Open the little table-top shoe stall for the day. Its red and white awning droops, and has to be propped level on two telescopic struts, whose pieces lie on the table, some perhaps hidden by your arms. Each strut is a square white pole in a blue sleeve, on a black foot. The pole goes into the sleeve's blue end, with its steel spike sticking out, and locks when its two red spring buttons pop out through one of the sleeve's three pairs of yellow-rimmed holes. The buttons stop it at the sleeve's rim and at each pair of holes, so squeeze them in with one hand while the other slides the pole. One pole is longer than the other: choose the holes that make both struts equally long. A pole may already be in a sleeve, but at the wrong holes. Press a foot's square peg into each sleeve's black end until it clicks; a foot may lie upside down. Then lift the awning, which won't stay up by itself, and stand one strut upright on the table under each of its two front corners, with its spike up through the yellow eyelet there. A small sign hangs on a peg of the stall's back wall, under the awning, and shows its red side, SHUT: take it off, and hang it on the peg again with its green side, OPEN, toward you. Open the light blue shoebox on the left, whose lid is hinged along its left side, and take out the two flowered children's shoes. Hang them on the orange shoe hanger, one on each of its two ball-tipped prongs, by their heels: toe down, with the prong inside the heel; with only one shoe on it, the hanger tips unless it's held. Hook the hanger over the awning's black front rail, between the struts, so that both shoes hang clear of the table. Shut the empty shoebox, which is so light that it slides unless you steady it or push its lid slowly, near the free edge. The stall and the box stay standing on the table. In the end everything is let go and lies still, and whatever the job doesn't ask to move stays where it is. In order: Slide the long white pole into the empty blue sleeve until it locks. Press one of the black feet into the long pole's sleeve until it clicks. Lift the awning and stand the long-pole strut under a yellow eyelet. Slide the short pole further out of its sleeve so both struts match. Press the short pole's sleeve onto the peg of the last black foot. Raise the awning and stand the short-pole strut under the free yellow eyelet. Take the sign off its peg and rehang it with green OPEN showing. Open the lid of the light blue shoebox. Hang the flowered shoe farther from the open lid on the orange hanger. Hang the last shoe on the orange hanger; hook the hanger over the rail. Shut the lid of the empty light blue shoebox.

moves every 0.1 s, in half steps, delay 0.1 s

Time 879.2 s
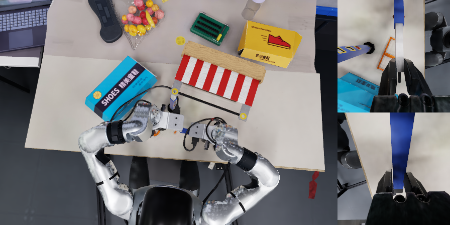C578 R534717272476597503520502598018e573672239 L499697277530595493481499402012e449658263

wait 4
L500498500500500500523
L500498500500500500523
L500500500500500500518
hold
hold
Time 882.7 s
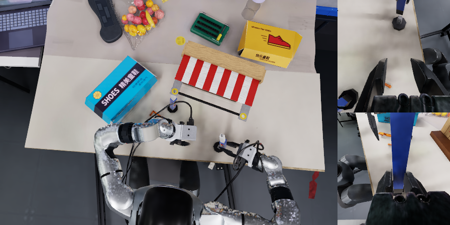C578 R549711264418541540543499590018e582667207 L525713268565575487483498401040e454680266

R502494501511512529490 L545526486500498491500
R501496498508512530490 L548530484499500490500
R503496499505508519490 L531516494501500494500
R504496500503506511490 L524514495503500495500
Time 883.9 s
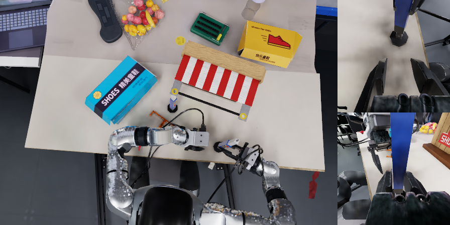C578 R549710264415522548549502587018e582672207 L538722264572569488485499401040e462690265

L508502493
L505500496
L502500497
L502500497
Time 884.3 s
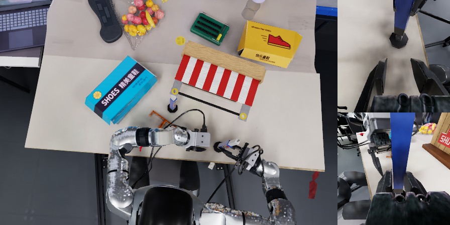C578 R549710264415521548550502587018e582672207 L539722264572568489486499401040e463691265

L503498495
L503498495
L501498494
L500498496
L500500496
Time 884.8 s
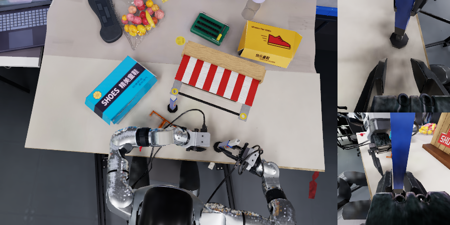C578 R549710264415521548550502587018e582672207 L539722263572568489486499401040e463691265

hold
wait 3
R503504499
R504508500
R504506500
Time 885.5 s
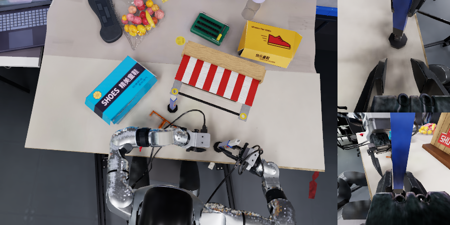C578 R549710264415521549550502587018e582673207 L539722263572568488485499401040e463691265

R503504499
hold
hold
hold
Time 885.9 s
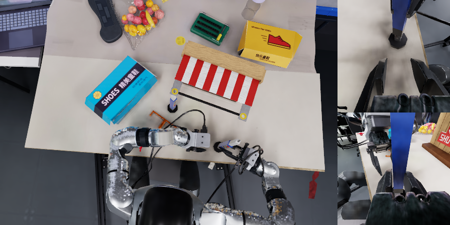C578 R550711264415521549550502587018e582674207 L539722263572568488485499401040e463691265

hold
R499500497
R499502497
R499508497
R500512500
R498514499
R499516497
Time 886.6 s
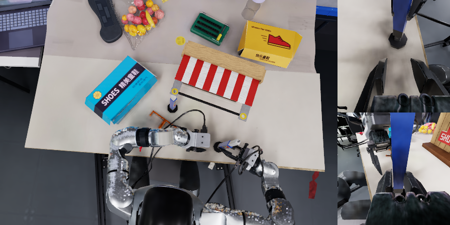C578 R549712264415521548550502587018e582675207 L539722263572568488485499401040e463691265

R499518497
R500516500
R498516499
R501518498
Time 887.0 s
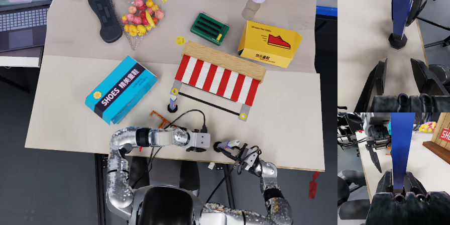C578 R549714264415520549550502587018e582677207 L539722263572568488485499401040e463691265

R499518497
R499518497
R499518497
R499518497
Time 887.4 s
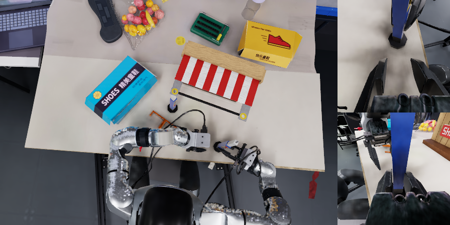C578 R550716264415520549550502586018e582679207 L539722263572568488485499401040e463691265

R499514497
R499514497
R499514497494500499490
R499514497494500499490
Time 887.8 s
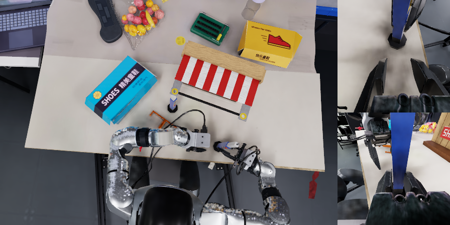C578 R549717264415519549549500587018e582680208 L539722263572568488485499401040e463691265

R499514497494500499490
R499514497494500499490
R499512497494502499490
R499512497494502499490
R499496497494502499490 L478488506
R499478497494502499490 L455478511
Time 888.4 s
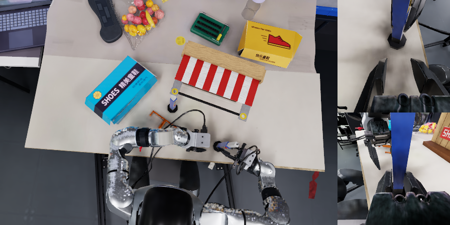C578 R549717265415519549550500587018e582679207 L538722263572568488485499401040e461690265

R503476502494508499490 L456462517500490491495
R503476511499518502490 L476452514503482483495
R506486517501526503490 L498442515505476475500
R508492518502530501490 L505438524509470473500
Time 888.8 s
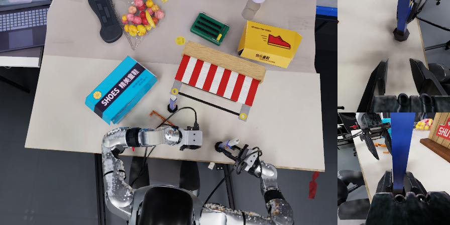C578 R551714265420523555557503582018e582675206 L533715266578562496494502400036e455691264

R509494521504530500490 L509436525509468471500
R508498518503530499490 L508436527509466473500
R505500516503530499490 L509436525507468472500
R506500515500530500490 L507438525507468472500
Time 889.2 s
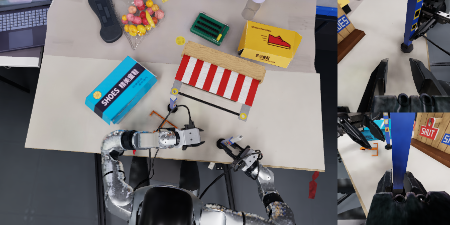C578 R553714268431522569571502570018e582673205 L535706270586550514512507401036e454693262

R506498515500530500490 L507438525507468472500
R506500515501530498490 L508436523508466470500
R504500514501530498490 L507438525508466470500
R504500514503528499490 L505440524509466473500
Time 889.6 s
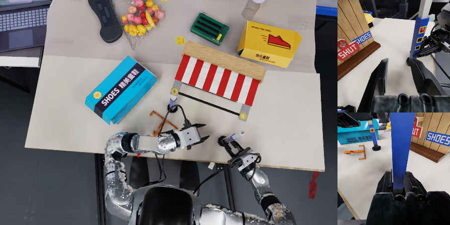C578 R555715271446522581584502555018e582672204 L536696274588534533533508406036e456697261

R504500514500528500490 L507440525509468473500
R504502514500528500490 L506444522508470474500
R499502506500518500490 L502462517505478482500
R499500506500514500490 L499468518504480484500
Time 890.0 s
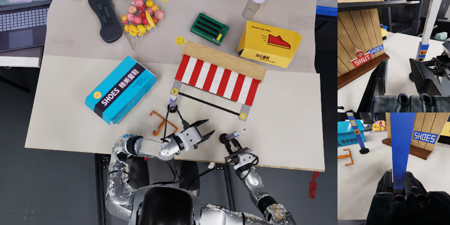C578 R557715274462522590592501539018e582672204 L538686278585518550550505413036e462699260

R499500506500514500490 L501470514506482485500
R498500508500514500490 L504470514504482484500
R496498507503510499490 L503476511504484489500
R494498503 L503488506503492495500
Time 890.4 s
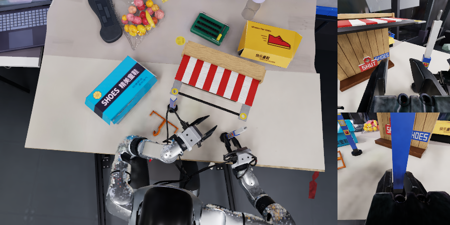C578 R558716275472523593596501529018e582672204 L538680280579508560560501420036e465701260

R494496503503506499490 L503492506502492497500
R495496504502508501490 L503490506503492495500
R494496506502510501490 L502486508504490493500
R496496507502510501490 L502486508504490493500
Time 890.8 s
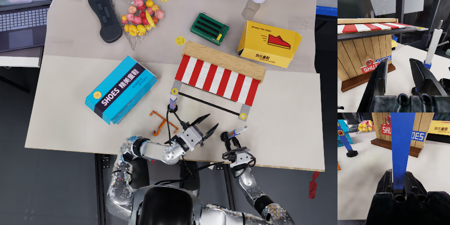C578 R559716276478523595597501522018e582673204 L538678282577504564564500423036e468701259

R494494506503508499490 L503488506503492495500
R493494505 L503492502
R491492504
R489492503
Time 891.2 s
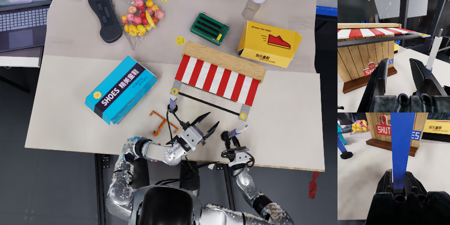C578 R560716276483523596598500518018e582674204 L538676282574501567567499426036e469701259

R490492501 L503502499
R490492501 L504502497
R493494501
R496496503
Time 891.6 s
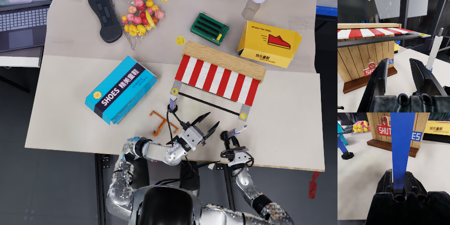C578 R559716276482522596598500519018e582674204 L539676282574502567567499426036e469701259

hold
hold
hold
hold
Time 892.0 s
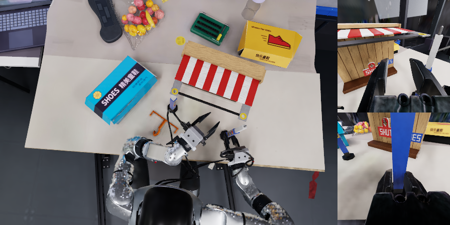C578 R558715277481522596598500519018e582674204 L539676282574502567567499426036e470701259

L516496512
L534490521
L544492532
L543498538
L541502541
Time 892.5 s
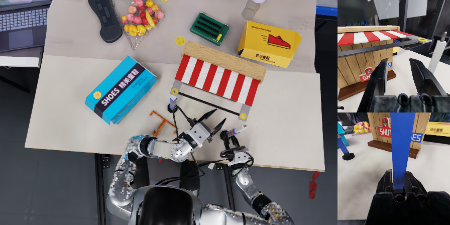C578 R558715277481522596598500519018e582674204 L546675286575501567567500425036e474698261

L541500541
L527492529
L513484519
R501500503 L502466508
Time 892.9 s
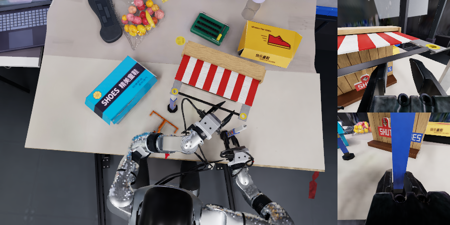C578 R558715277482522596598500519018e582674204 L551674291574502567567500426036e477695262

R500500504 L501454507
R500500504 L500466504
R502500517 L498476503
R503502527 L498482503
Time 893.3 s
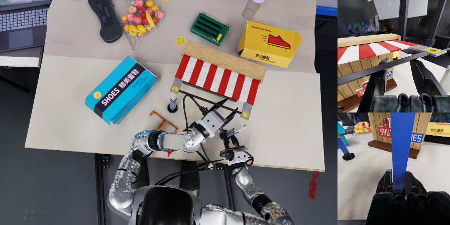C578 R558715278481521596598500520018e582675204 L552669292574502567567500426036e479691263

R504502530 L498478503
R505504524 L498482503
R505504519 L496488503
R504504518 L497492501
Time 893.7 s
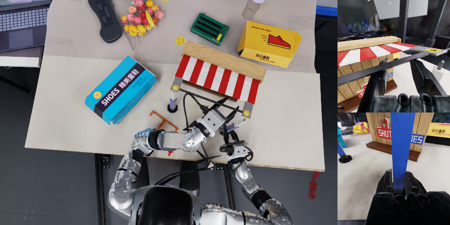C578 R558715282481521596598500520018e582677206 L552666292574502567567500426036e480689263

R504504518 L497494501
R502504517 L497494501
R504502518 L497494501
R503500511 L497494501
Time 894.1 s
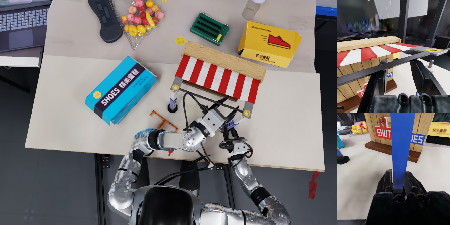C578 R558716285481522596598500520018e582679207 L552666293574502567567500426036e480689263

R503500506 L500496500
hold
hold
hold
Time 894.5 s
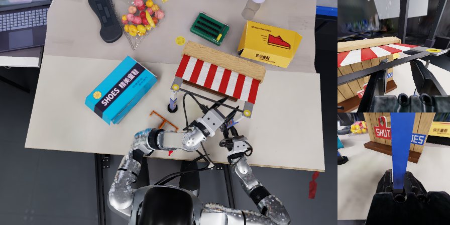C578 R558717286481522596598500519018e582680207 L551666293574502567567499426036e480689264

hold
hold
R500500504505500503490
R501502503
R499504502
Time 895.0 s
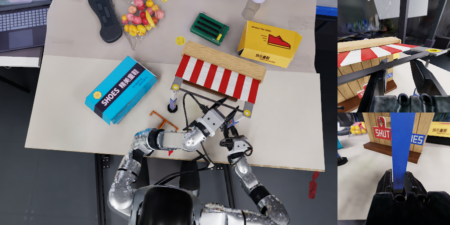C578 R559717287481521596598501519018e582681207 L551666293574502567567499426036e480689264

hold
R497504496
R497504496
R499504497
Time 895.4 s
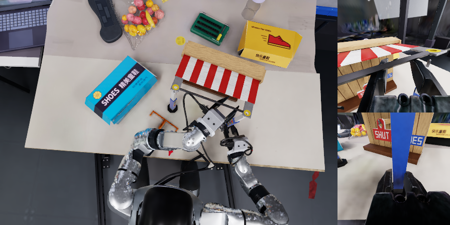C578 R559717287481519596598501519018e582682207 L551666293574502567567499426036e480689264

R499504497
R499504497
hold
hold
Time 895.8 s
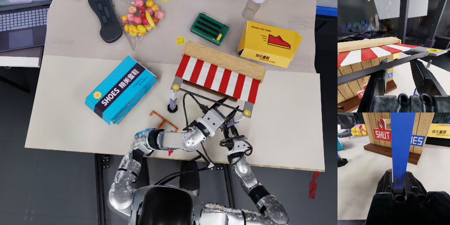C578 R559717287481519596598501519018e582682207 L551666293574502567567499426036e480689263

hold
R498502499 L498512499
R497502498 L497524496
R497502498 L499532493
R497502498 L499530493
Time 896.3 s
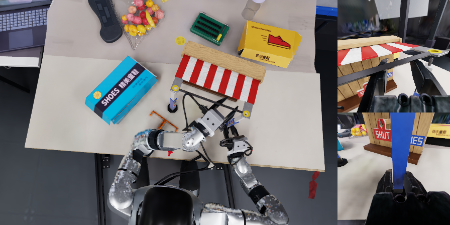C578 R559717287481519596598501519018e582682207 L551668293574502567567499426036e479690263

L500524496
L500522496
L499516497
L499516497
